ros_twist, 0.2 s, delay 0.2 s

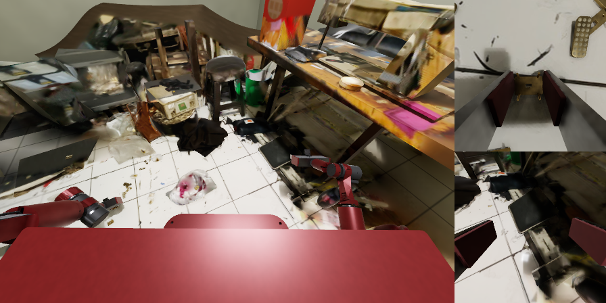R 627 -428 321, 73 -1 -69, 0 -100 1, 92. L 432 744 18, 34 20 -92, 52 -85 1, 33. Base. Camera 96 -1 1050, 61 0 -79, 1 -100 1

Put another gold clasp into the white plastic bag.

right_twist: {linear: {x: 0.000, y: 0.000, z: 0.000}, angular: {x: 0.00, y: 0.00, z: 0.00}}
right_gripper: {position: 0.092}
left_twist: {linear: {x: 0.002, y: 0.002, z: 0.002}, angular: {x: 0.01, y: 0.00, z: -0.01}}
left_gripper: {position: 0.015}
cmd_vel: {linear: {x: 0.000, y: 0.000}, angular: {z: 0.00}}
